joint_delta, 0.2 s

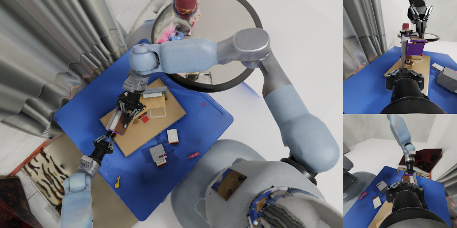R joints 16 64 -61 68 41 -8 -64, 483 81 224, -25 69 -68, 95 33 -2, 7. L joints -15 -45 99 -66 -76 -28 34, 532 135 86, 28 -82 -50, -95 -33 1, 10. Camera 267 52 1304, 10 -11 -99, -73 -69 0

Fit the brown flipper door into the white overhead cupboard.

R496489500516501499504493 L500500500500500500500490
